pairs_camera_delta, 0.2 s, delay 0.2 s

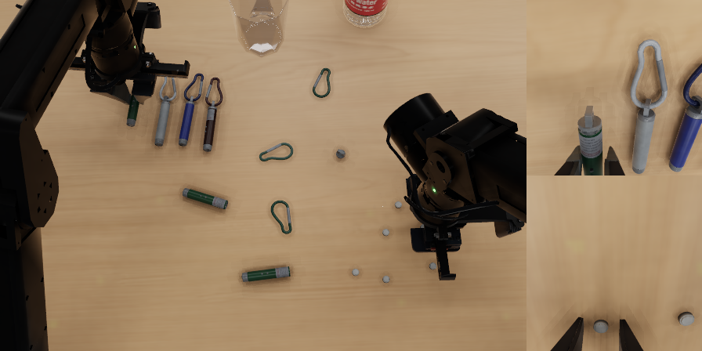R 208 64 874, 4 34 94, 1 94 -34, 19. L -178 -104 927, 4 42 91, 99 8 -8, 12. Camera 864, -5 -35 -94

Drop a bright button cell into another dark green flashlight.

R: grip=+1 | L: position x=+0 y=+2 z=-1 rotation rx=-0.6 ry=-0.1 rz=+0.1 grip=-12
